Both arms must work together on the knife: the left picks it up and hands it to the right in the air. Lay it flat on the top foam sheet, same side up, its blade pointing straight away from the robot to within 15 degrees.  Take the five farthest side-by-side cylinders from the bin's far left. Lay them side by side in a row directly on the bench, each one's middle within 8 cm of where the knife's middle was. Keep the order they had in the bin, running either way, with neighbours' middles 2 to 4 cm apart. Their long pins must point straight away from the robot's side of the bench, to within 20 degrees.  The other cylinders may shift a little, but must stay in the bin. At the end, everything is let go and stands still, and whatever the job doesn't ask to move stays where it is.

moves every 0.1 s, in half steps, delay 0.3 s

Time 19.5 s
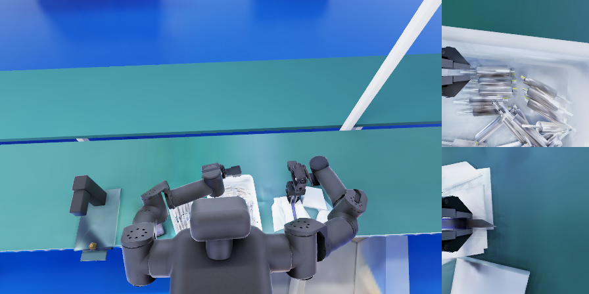C559 R584820358500597474600501503016e605732314 L491818376507600502520501402009e431749327

R497508500e505488507
R497510500e504484508
R500500500
hold
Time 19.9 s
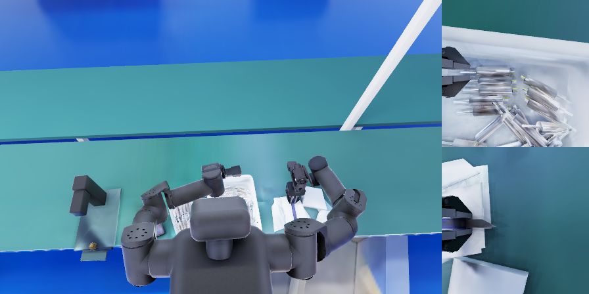C559 R584821358500597474600501503016e605732315 L491818376507600502520501402009e431749327

R500500500
hold
hold
R501498498499500502517 L499512502
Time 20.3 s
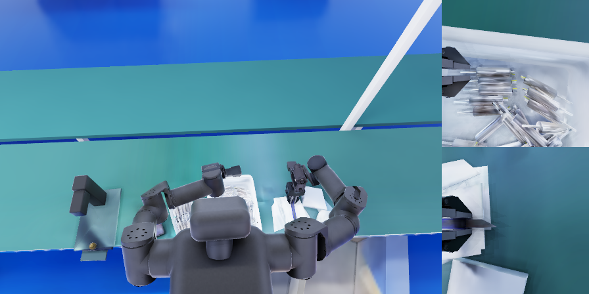C559 R584822358500597474600501503016e606730316 L491818376507600502520501402009e432749327

R501496498499500502517 L495526503497502500500
R501498498500500500515 L494528501
R500498500500500500505 L497520500
Re506486505 L501510498
Re505484507 L500506500
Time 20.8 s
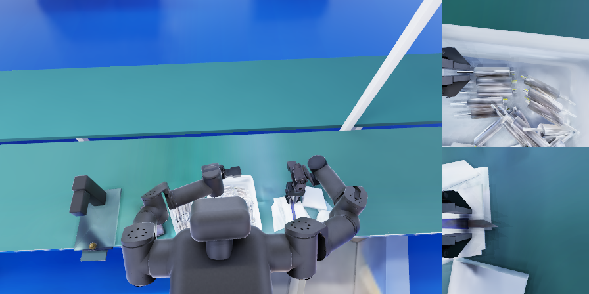C559 R584821358500597474600501503031e606730316 L490821376507600501519499402009e432749326

R504498501 L499504502502500501491
L499502502502500501491
hold
hold
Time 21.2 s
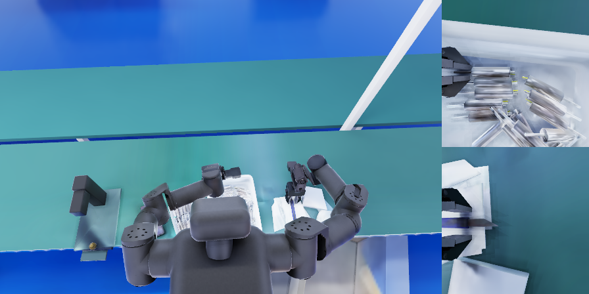C559 R584821358500597474600501503032e607728316 L491823376507600501519500402004e433750326

hold
hold
hold
hold
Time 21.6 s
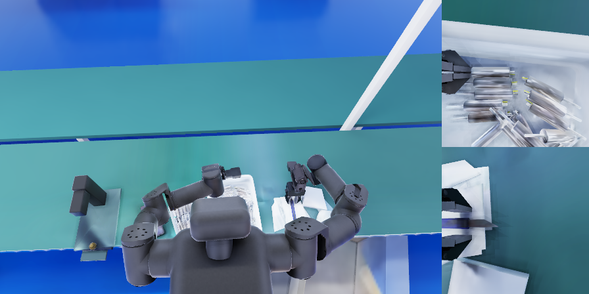C559 R584821358500596474600501503032e607728316 L491823376507600501519500402003e433750326

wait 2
R500494500503500500500 L498482506504500501498
R500486503506500499500 L497462510509500502498
R499472504513500500500 L496424512519512502498
R499460507517500501500 L494398508527524504498
